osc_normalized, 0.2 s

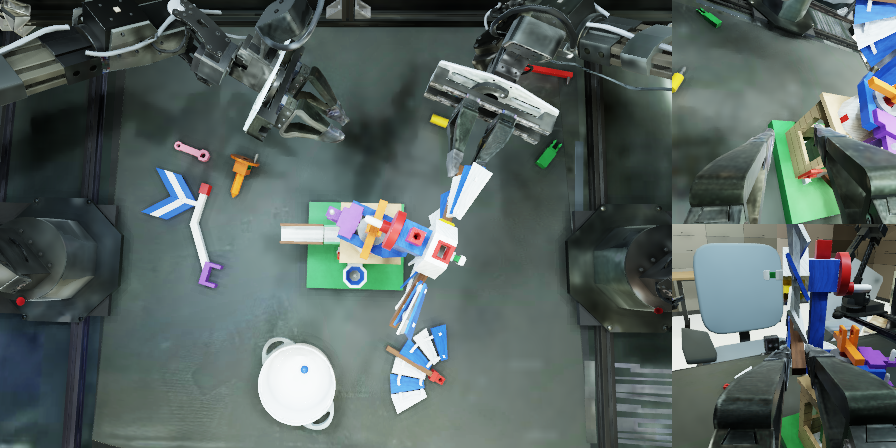R 107 -138 225, -91 38 15, 38 92 3, 9. L 178 6 172, -38 -85 -36, -85 18 49, 28. Camera 2 -4 694, 9 2 -100, 1 -100 -2

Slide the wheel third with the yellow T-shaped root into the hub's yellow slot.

[-0.008, 0.003, -0.013, 0.021, 0.041, -0.001, 1.00, 0.000, 0.000, 0.000, 0.000, 0.000, 0.000, 0.06]
